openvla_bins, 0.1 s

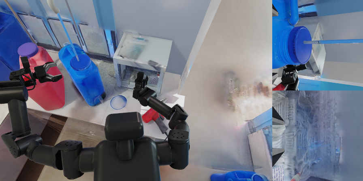R 58 -112 1327, 24 -59 77, 97 22 -14, 44. L -441 -121 942, 83 -32 45, 52 73 -44, 95. Camera 1185, 0 -52 -85

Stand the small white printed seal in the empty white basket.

128 129 124 127 128 128 76 128 128 128 128 128 128 228
